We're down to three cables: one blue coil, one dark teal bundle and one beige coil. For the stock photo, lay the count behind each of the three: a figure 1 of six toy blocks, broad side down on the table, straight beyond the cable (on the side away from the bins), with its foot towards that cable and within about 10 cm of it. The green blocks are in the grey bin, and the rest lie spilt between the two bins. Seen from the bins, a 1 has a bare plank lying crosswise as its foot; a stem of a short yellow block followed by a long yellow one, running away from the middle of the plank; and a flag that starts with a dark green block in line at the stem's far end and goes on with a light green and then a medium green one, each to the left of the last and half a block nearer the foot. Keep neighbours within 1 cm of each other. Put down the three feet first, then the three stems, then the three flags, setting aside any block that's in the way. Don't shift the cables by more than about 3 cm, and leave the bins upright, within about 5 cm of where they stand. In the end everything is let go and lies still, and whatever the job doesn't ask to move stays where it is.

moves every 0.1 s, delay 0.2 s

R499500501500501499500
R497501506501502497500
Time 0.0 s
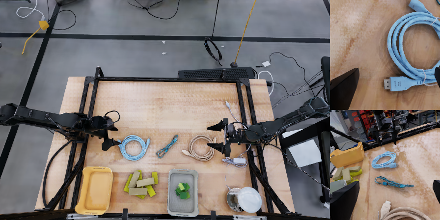C566 R553718316402520508513524596080 L446746323564577498532472410080

R495501513503504493500
R494503520504507489500
R493503525504509485500
R493504532504511482500
R494506538503512479500
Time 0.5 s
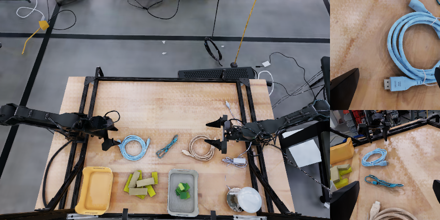C566 R551718324407532519525517595080 L446746323564577498532472410080

R498507543501514477500
R502507546498515476500
R508508548495516475500
R514508550492517475500
R519507549489518476500
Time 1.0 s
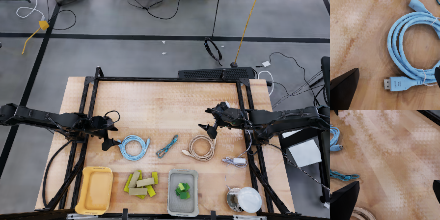C566 R551722345435566537551502586080 L446746323564577498532472410080

R524506547487518477500
R528506543484517479500
R531505537482517481500
R532503533482517484500
R531501528482516487500
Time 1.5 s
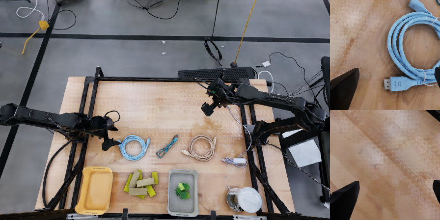C566 R563725367477592530574497567080 L446746323564577498532472410080

R529500523483515489500
R526499518485513492500
R521499513488511494500
R516499509491508496500
R509499505494505498500
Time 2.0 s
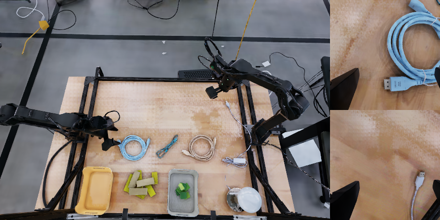C566 R577725378498600507588498547080 L446746323564577498532472410080

R504500502497502499500
hold
hold
hold
hold
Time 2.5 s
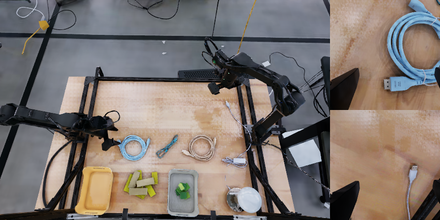C566 R579725379501600501590499543080 L446746322564577498532472410080

L501498499
L504492494500502501500
L509484489501503503500
L515477482502504504500
L520473475503505504500
L523471467504506504500
L526470458505507504500
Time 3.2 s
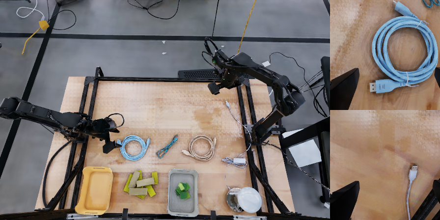C566 R579725379501600501590499543080 L452737314558581496527476407080

L526472449506508504500
L525476441506508503500
L520481434506508501500
L515485431506508500500
L509490432506508499500
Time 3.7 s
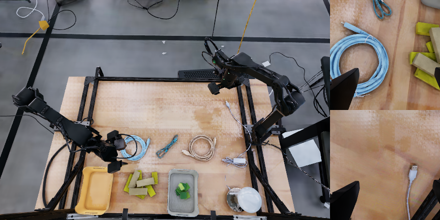C566 R579725379501600501590499543080 L464726285553585497514488402080

L503495436506507499500
L498498445505505498500
L495500458503504498500
L497501476502502499500
L499500490
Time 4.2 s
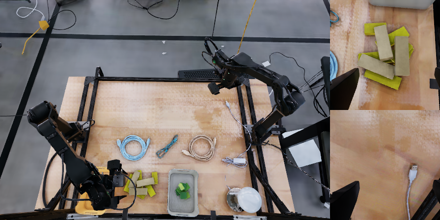C566 R579725379501600501590499543080 L464725260555584499504496400080

hold
hold
hold
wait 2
L501507500500500500460
L502511500500500499460
